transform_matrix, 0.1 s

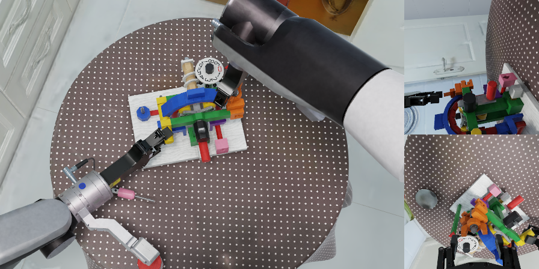R 510 -36 201, 6 7 -100, -85 53 -2, 60. L 435 81 122, 70 -70 -13, -3 16 -99, 16. Camera 123 -6 1075, 32 2 -95, 6 -100 0
right matrix: -0.527 -0.847 0.064 0.510 -0.844 0.531 0.072 -0.036 -0.095 -0.016 -0.995 0.201; gripper: 0.060
left matrix: -0.712 -0.034 0.701 0.435 -0.697 0.155 -0.700 0.081 -0.085 -0.987 -0.134 0.122; gripper: 0.016

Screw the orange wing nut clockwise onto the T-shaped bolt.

right matrix: -0.422 -0.905 0.056 0.511 -0.903 0.425 0.062 -0.039 -0.080 -0.025 -0.996 0.203
left matrix: -0.713 -0.035 0.700 0.435 -0.696 0.155 -0.701 0.081 -0.084 -0.987 -0.134 0.122; gripper: 0.000
